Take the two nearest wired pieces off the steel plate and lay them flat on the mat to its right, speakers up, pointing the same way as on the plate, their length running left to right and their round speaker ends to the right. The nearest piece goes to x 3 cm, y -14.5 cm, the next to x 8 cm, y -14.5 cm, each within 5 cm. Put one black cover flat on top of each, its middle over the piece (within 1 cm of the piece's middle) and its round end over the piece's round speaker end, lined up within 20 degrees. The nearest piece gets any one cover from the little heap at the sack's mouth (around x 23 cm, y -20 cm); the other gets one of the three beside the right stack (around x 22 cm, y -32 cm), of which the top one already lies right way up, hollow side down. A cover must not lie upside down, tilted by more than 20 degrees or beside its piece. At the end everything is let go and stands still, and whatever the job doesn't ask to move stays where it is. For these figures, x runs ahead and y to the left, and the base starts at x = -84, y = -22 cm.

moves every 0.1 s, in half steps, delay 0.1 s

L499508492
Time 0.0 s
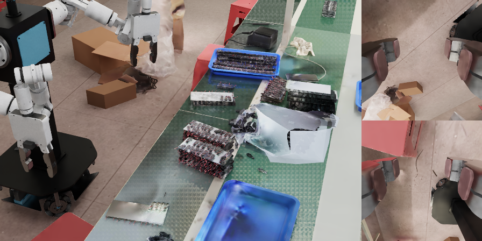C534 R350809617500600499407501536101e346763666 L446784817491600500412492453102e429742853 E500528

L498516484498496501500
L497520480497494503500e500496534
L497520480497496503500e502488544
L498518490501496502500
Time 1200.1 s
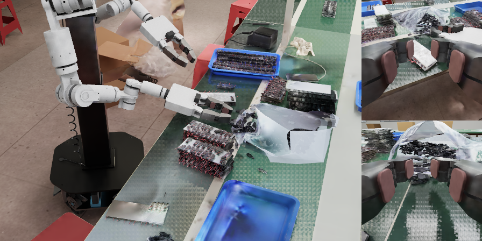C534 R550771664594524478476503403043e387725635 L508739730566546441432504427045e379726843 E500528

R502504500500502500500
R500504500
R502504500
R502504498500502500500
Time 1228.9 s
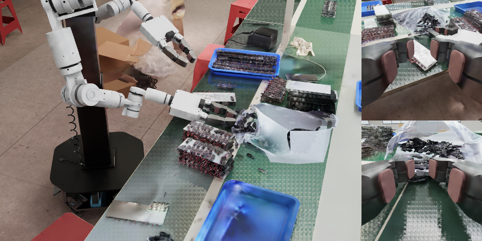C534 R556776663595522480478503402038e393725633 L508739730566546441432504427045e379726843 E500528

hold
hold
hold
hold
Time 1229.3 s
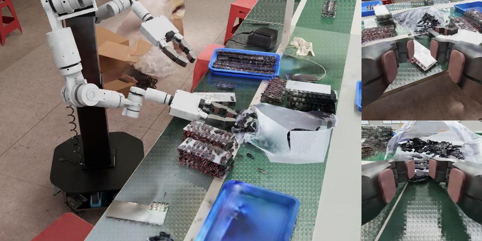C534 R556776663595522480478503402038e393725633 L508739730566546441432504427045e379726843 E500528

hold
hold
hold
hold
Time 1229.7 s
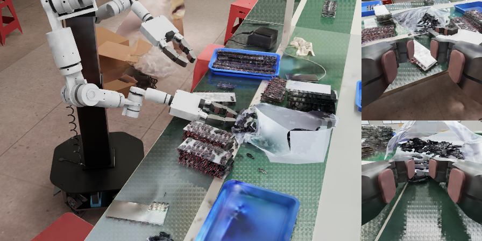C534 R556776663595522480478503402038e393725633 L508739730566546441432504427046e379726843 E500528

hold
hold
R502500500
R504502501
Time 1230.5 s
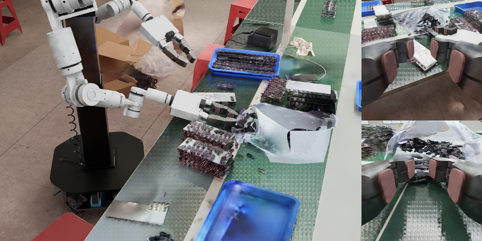C534 R556776663595522479478503402037e393725634 L508739730566546441432504427046e379726843 E500528

R494502499
hold
hold
hold
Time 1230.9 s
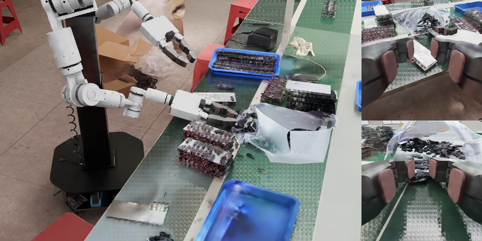C534 R556776663595522480478504402038e393725634 L508739730566546441432504427047e379726843 E500528

hold
hold
hold
hold
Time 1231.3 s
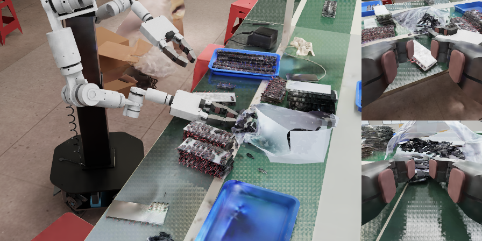C534 R556776663595522480478504402038e393725633 L508739730566546441432504427046e379726843 E500528

hold
hold
hold
hold
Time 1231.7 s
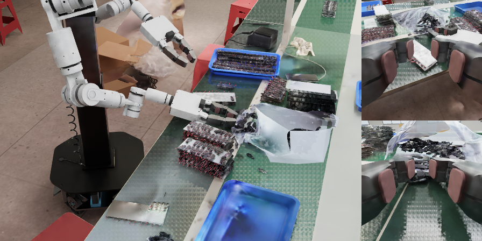C534 R556776663595522480478504402038e393725633 L508739730566546441432504427047e379726843 E500528

hold
hold
hold
hold
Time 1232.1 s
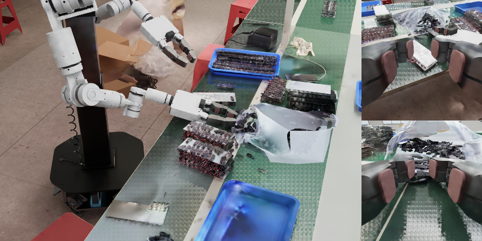C534 R556776663595522480478504402038e393725633 L508739730566546441432504427048e379726843 E500528

hold
hold
hold
hold
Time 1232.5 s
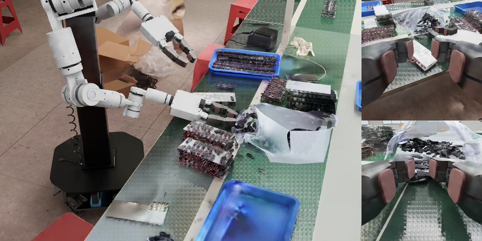C534 R556776663595522480478504402038e393725633 L508739730566546441432504427048e379726843 E500528

hold
hold
hold
hold
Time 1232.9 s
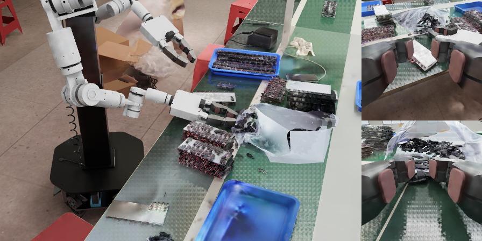C534 R556776663595522480478504402038e393725633 L508739730566546441432504427048e379726843 E500528

hold
hold
hold
hold
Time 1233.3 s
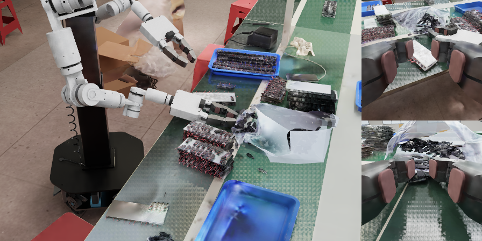C534 R556776663595522480478504402038e393725633 L508739730566546441432504427048e379726843 E500528

hold
hold
hold
hold
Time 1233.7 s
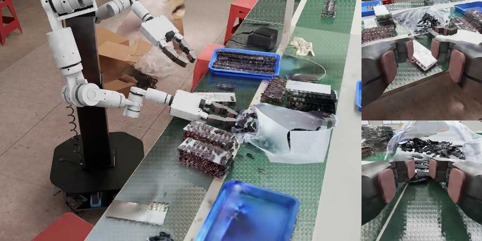C534 R556776663595522480478504402038e393725633 L508739730566546441432504427047e379726843 E500528

hold
hold
hold
hold
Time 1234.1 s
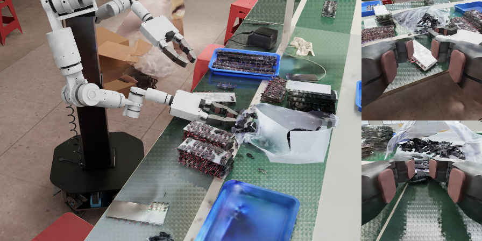C534 R556776663595522480478504402038e393725633 L508739730566546441432504427047e379726843 E500528

hold
hold
hold
hold
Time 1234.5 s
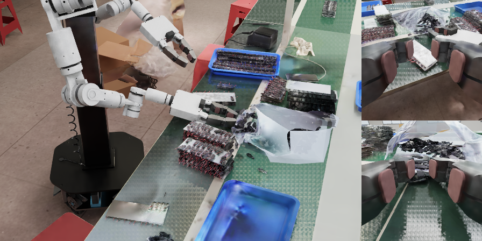C534 R556776663595522480478504402038e393725633 L508739730566546441432504427047e379726843 E500528

hold
hold
hold
hold
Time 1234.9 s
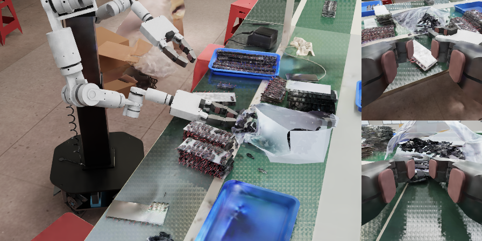C534 R556776663595522480478504402038e393725633 L508739730566546441432504427048e379726843 E500528

hold
hold
hold
hold
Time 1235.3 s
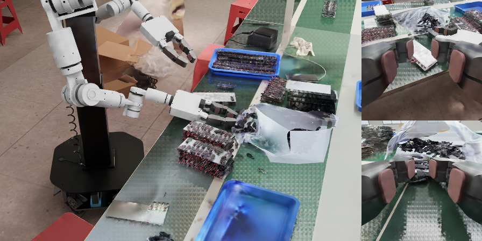C534 R556776663595522480478504402038e393725633 L508739730566546441432504427046e379726843 E500528

hold
hold
hold
hold
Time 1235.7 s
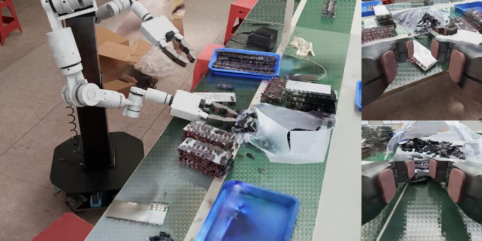C534 R556776663595522480478504402038e393725633 L508739730566546441432504427046e379726843 E500528

hold
hold
hold
hold
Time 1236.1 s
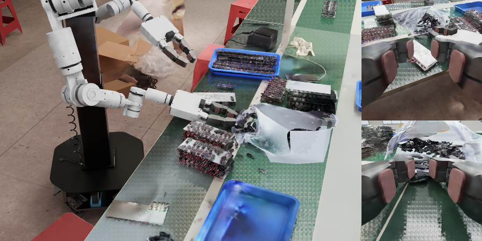C534 R556776663595522480478504402038e393725633 L508739730566546441432504427046e379726843 E500528

hold
hold
hold
hold
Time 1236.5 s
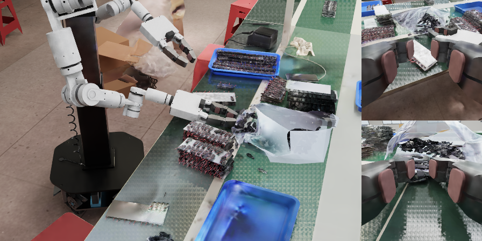C534 R556776663595522480478504402038e393725633 L508739730566546441432504427046e379726843 E500528

hold
hold
hold
hold
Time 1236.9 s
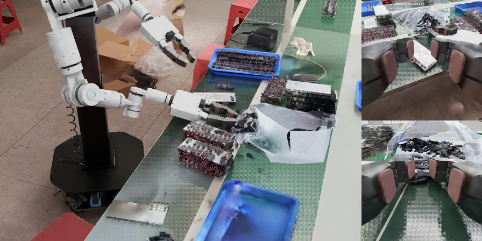C534 R556776663595522480478504402038e393725633 L508739730566546441432504427045e379726843 E500528

hold
hold
hold
hold
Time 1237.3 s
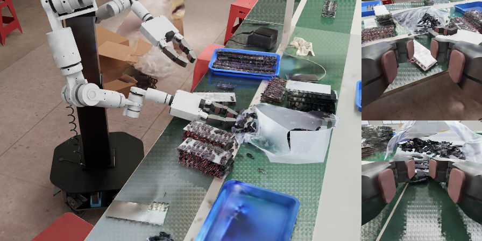C534 R556776663595522480478504402038e393725633 L508739730566546441432504427045e379726843 E500528

hold
hold
hold
hold
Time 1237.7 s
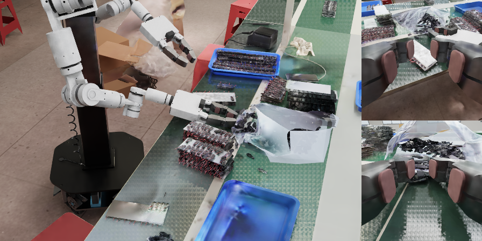C534 R556776663595522480478504402038e393725633 L508739730566546441432504427045e379726843 E500528

hold
hold
hold
hold
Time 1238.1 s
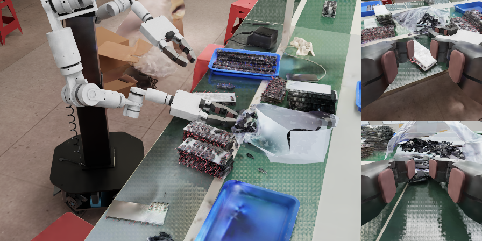C534 R556776663595522480478504402038e393725633 L508739730566546441432504427045e379726843 E500528

hold
hold
hold
hold
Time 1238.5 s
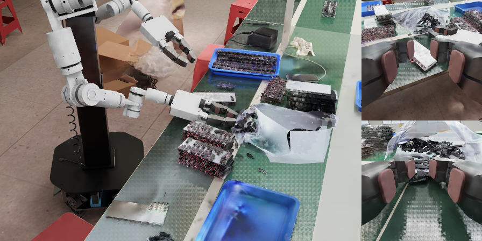C534 R556776663595522480478504402038e393725633 L508739730566546441432504427046e379726843 E500528

hold
hold
hold
hold
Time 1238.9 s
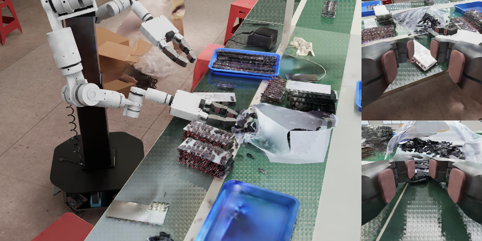C534 R556776663595522480478504402038e393725633 L508739730566546441432504427045e379726843 E500528

hold
hold
hold
hold
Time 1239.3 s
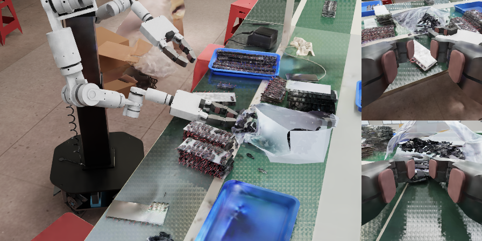C534 R556776663595522480478504402038e393725633 L508739730566546441432504427046e379726843 E500528

hold
hold
hold
hold
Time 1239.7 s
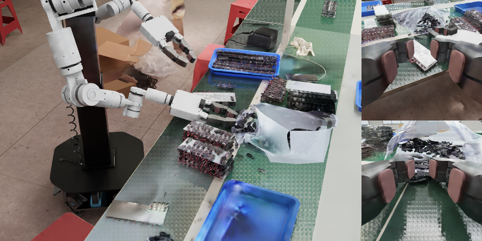C534 R556776663595522480478504402038e393725633 L508739730566546441432504427046e379726843 E500528

hold
hold
hold
hold
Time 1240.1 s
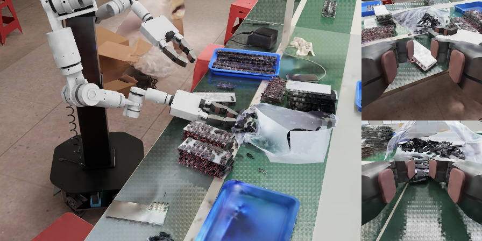C534 R556776663595522480478504402038e393725633 L508739730566546441432504427047e379726843 E500528

hold
hold
hold
hold
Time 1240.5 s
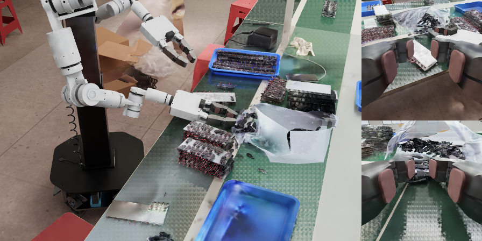C534 R556776663595522480478504402038e393725633 L508739730566546441432504427047e379726843 E500528

hold
hold
hold
hold
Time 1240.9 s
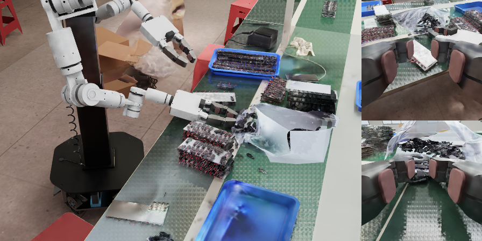C534 R556776663595522480478504402038e393725633 L508739730566546441432504427047e379726843 E500528

hold
hold
hold
hold
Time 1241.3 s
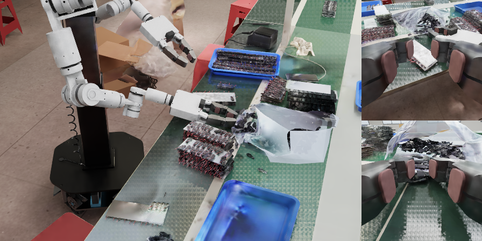C534 R556776663595522480478504402038e393725633 L508739730566546441432504427047e379726843 E500528

hold
hold
hold
hold
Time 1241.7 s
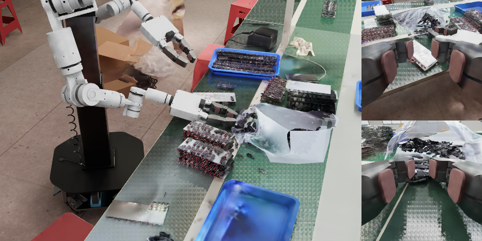C534 R556776663595522480478504402038e393725633 L508739730566546441432504427048e379726843 E500528

hold
hold
hold
hold
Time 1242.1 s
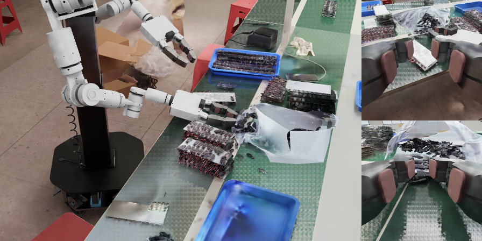C534 R556776663595522480478504402038e393725633 L508739730566546441432504427048e379726843 E500528

hold
hold
hold
hold
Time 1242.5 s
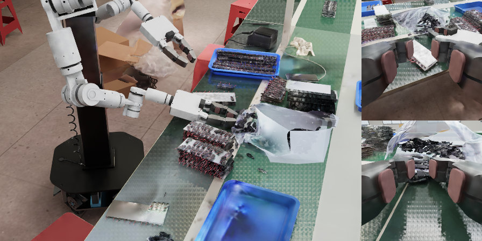C534 R556776663595522480478504402038e393725633 L508739730566546441432504427048e379726843 E500528

hold
hold
hold
hold
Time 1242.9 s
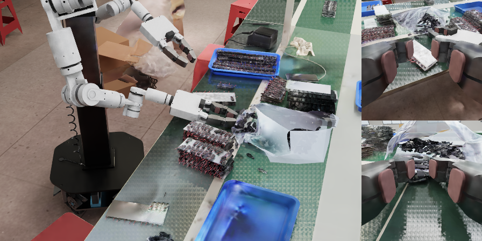C534 R556776663595522480478504402038e393725633 L508739730566546441432504427047e379726843 E500528

hold
hold
hold
hold
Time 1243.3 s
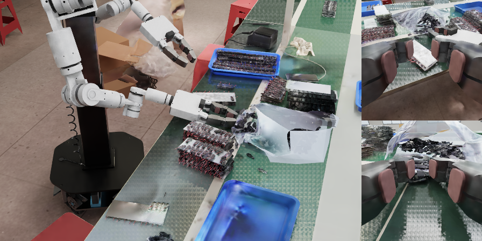C534 R556776663595522480478504402038e393725633 L508739730566546441432504427047e379726843 E500528

hold
hold
hold
hold
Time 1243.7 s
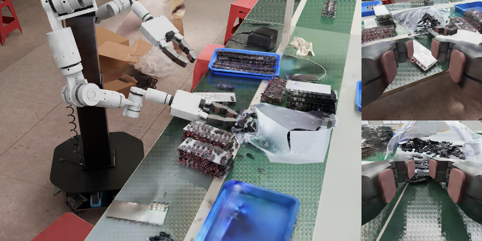C534 R556776663595522480478504402038e393725633 L508739730566546441432504427048e379726843 E500528

hold
hold
hold
hold
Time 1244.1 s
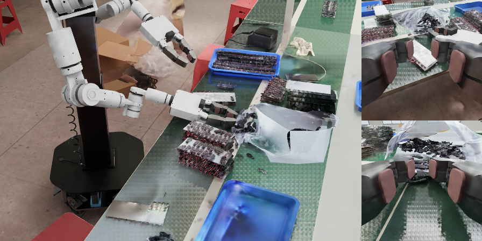C534 R556776663595522480478504402038e393725633 L508739730566546441432504427046e379726843 E500528

hold
hold
hold
hold
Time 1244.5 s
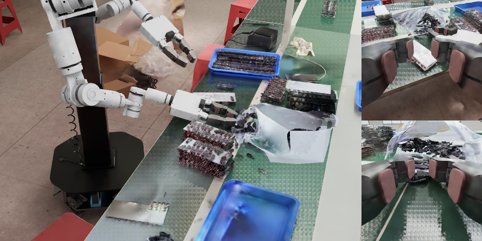C534 R556776663595522480478504402038e393725633 L508739730566546441432504427046e379726843 E500528

hold
hold
hold
hold
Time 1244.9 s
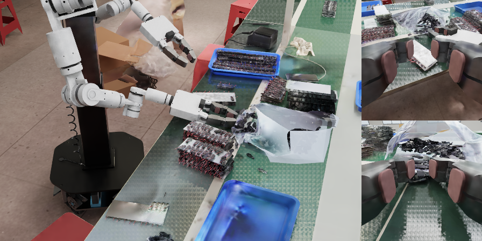C534 R556776663595522480478504402038e393725633 L508739730566546441432504427046e379726843 E500528

hold
hold
hold
hold
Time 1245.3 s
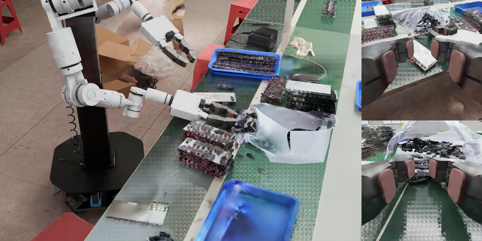C534 R556776663595522480478504402038e393725633 L508739730566546441432504427046e379726843 E500528

hold
hold
hold
hold
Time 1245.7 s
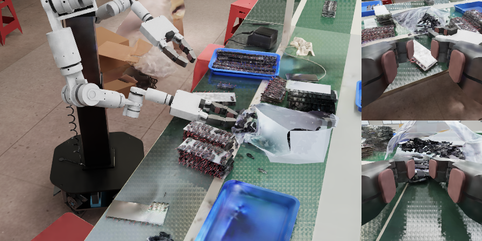C534 R556776663595522480478504402038e393725633 L508739730566546441432504427045e379726843 E500528

hold
hold
hold
R500502500
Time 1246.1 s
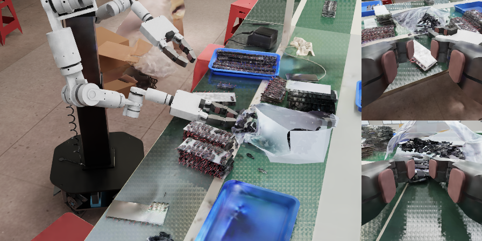C534 R556776663595522480478504402038e393725633 L508739730566546441432504427045e379726843 E500528

hold
hold
hold
hold
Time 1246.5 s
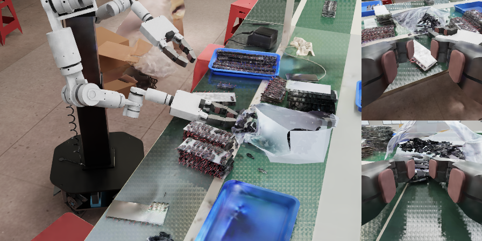C534 R556776663595522480478504402038e393725633 L508739730566546441432504427045e379726843 E500528

hold
hold
hold
hold
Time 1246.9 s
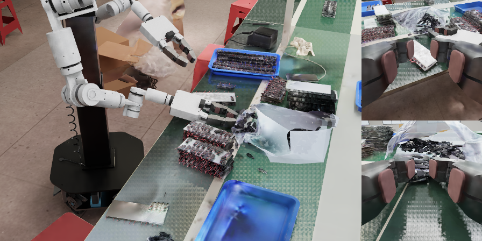C534 R556776663595522480478504402038e393725633 L508739730566546441432504427045e379726843 E500528

hold
hold
hold
hold
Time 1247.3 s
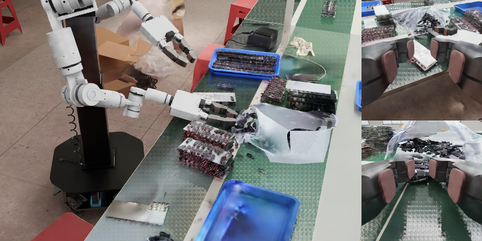C534 R556776663595522480478504402038e393725633 L508739730566546441432504427045e379726843 E500528

hold
hold
hold
hold
